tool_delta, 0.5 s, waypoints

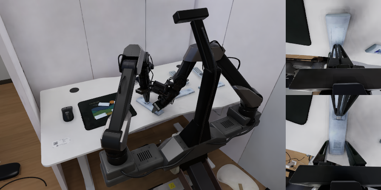R 75 679 806, -35 87 35, 72 1 69, 49. L 23 658 863, 13 98 -13, 74 -1 67, 4. Camera 694, 0 59 81, 100 0 0

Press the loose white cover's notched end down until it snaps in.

R500500500500500500487 L503499510499500500501
